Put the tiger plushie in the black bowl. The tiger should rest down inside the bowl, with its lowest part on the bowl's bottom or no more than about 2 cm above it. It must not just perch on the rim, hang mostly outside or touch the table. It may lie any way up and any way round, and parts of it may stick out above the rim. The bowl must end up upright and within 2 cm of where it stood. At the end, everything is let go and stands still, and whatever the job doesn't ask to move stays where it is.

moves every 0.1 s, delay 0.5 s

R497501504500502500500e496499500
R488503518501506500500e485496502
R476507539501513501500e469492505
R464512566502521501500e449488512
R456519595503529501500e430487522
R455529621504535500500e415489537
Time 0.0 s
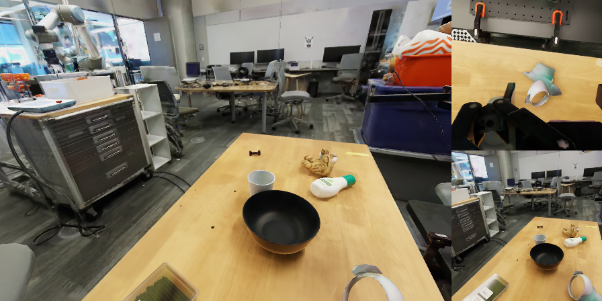C526 R570523286523597492471499404083e670430268

R466524594503526499500e431493534
R474533608503528498500e428499546
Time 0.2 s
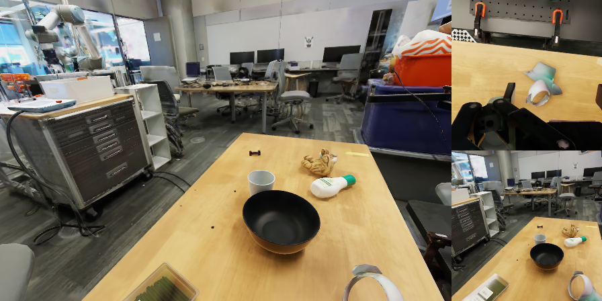C526 R569523288522597491468499405083e669430268

R484542624505533498500e429506558
R489532599505526498500e446507546
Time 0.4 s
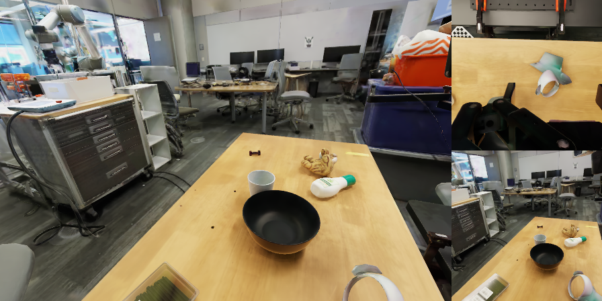C526 R565525297519598490459499409083e664428269

R504542616505529497500e446514558
R518552627506531497500e450522568
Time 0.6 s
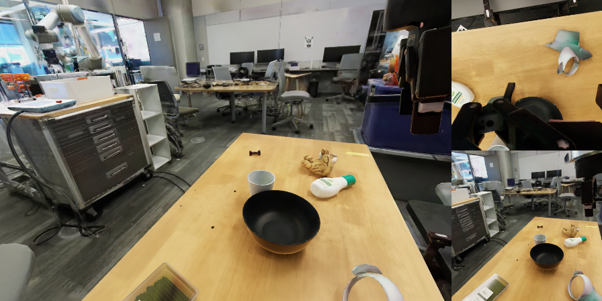C526 R560529314516598489444500417083e654427272

R515540599505524497500e463519554
R529548606505525497500e468526563
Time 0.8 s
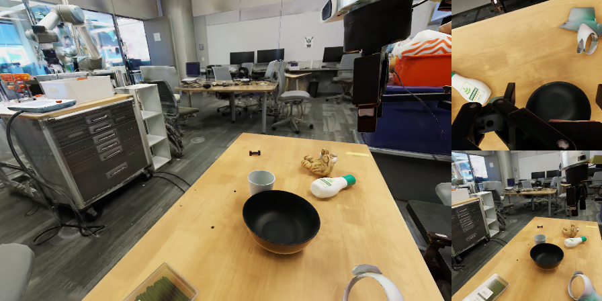C526 R557534329514598488433501426083e645426278

R538552604505526497500e475530565
R545554602506527497500e482533566
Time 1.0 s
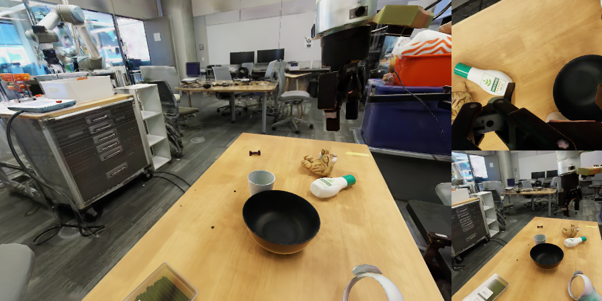C526 R557538342513598488424502435083e639427284

R546551589505523497500e487533560
R534538565504517498500e492527545
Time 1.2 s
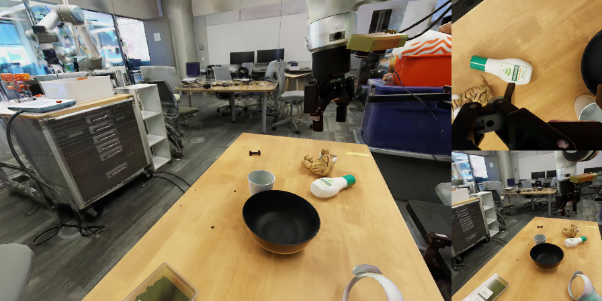C526 R561547362512599489414505449083e631429293

R515521539503510498500e494517527
R500506520502505499500
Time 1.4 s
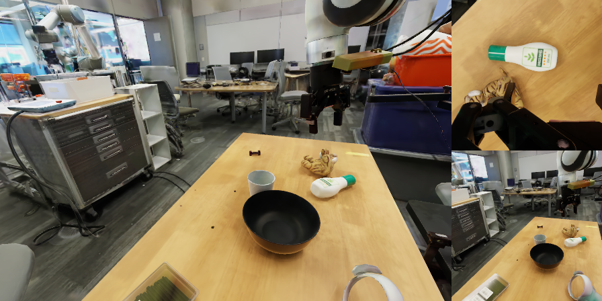C526 R567554377512599489408506460083e627432302

R493497510
R493494507
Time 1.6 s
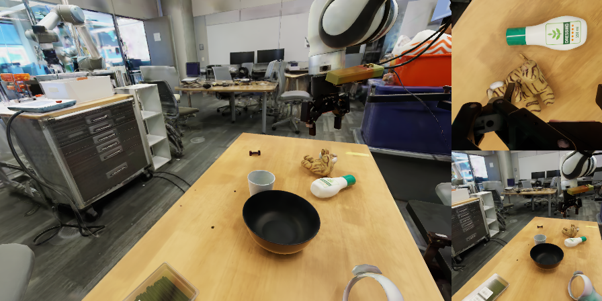C526 R575562391511599490404508473083e625436310

R495495505
R497496505
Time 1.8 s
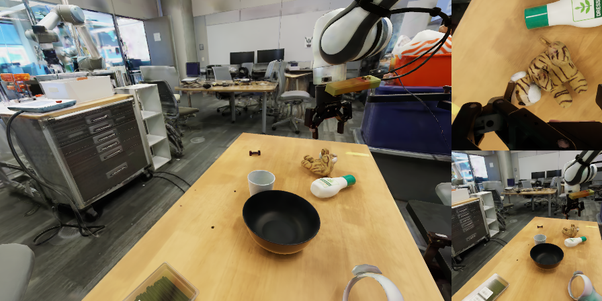C526 R582569400511599490402509482083e625440317

R498497503
R500499502
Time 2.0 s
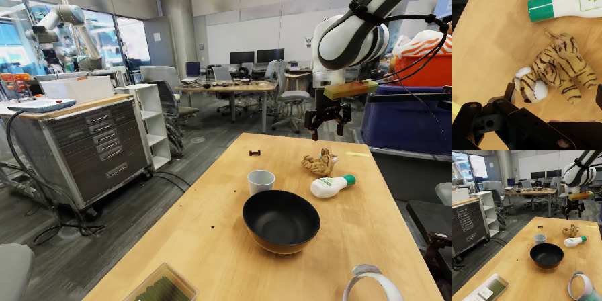C526 R583571403511599490402509484083e624442319

hold
hold
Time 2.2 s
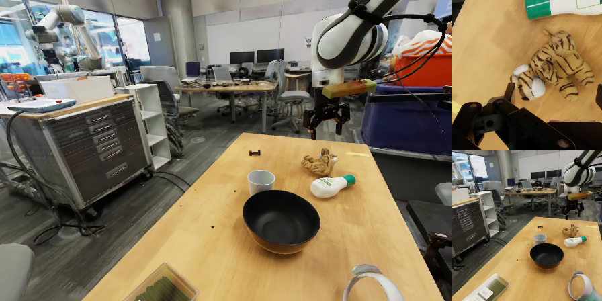C526 R582570403511599490402509484083e624442319

hold
hold
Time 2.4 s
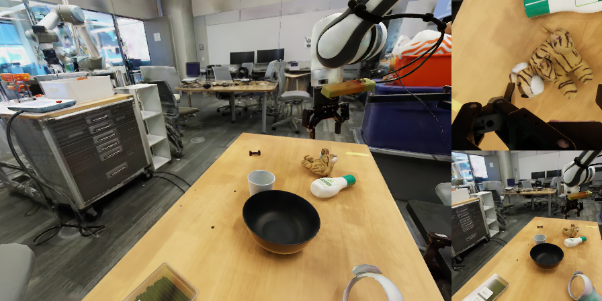C526 R581570404511599491402510485083e624442319

hold
hold
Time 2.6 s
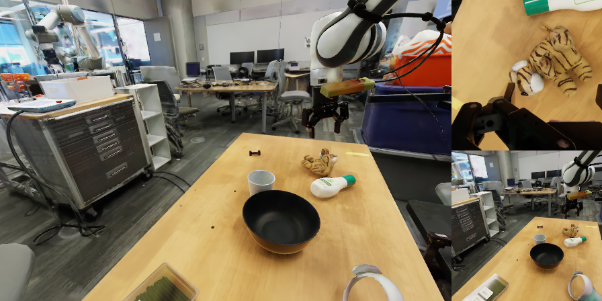C526 R581569404511599492402510485083e624442319

hold
R502512497500501499467
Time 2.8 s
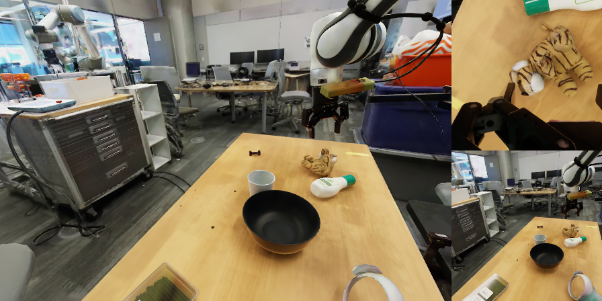C526 R581569404511599492402510485083e624442319

R503521494499502499467
R504528493499503498470
